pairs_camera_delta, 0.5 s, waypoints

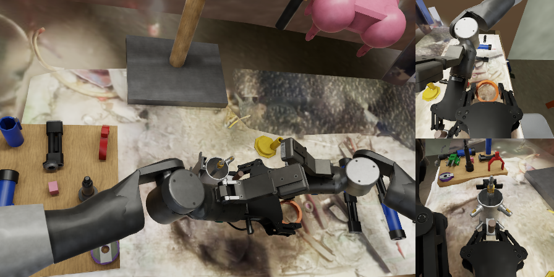R 52 91 730, -97 4 25, 9 -88 47, 18. L 159 138 636, 80 20 57, 11 88 -46, 50. Camera 707, 28 -44 -85

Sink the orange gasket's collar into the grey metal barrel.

R: position x=+0 y=+0 z=+0 grip=-18 | L: position x=-86 y=-86 z=-39 rotation rx=+0.8 ry=-3.7 rz=+1.0 grip=-43
